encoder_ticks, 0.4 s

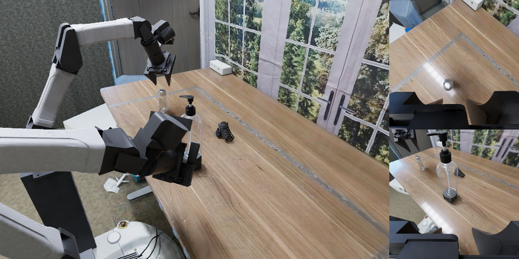R joints 1 67 45 -20 -29 -24, 308 -176 126, 64 50 -59, 62 -79 0, 74. L joints 3 124 124 -63 -17 -37, 490 299 151, 42 31 -85, 68 -73 7, 57. Camera 97 -627 603, 42 71 -56, 86 -51 0
2061,2809,2556,1820,1718,1778,74,2080,3462,3463,1327,1858,1625,57

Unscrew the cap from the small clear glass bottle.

2061,2809,2556,1820,1718,1778,74,2098,3533,3582,1214,1850,1589,58
